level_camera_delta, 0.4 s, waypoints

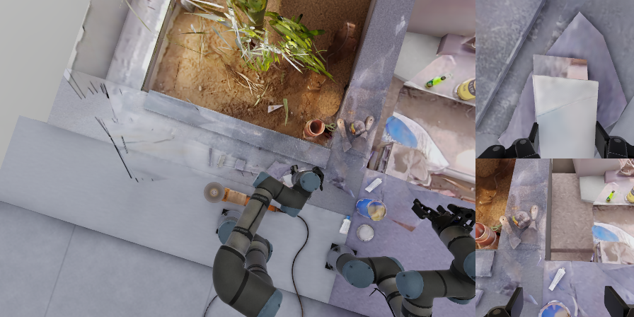R 710 997 -120, 14 87 48, 96 0 -28, 87. L 279 1326 -37, 0 100 0, 22 0 -97, 61. Camera 1422, 0 100 5, 100 0 0

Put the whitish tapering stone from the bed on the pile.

R500500500500500500501 L499512498500501500460
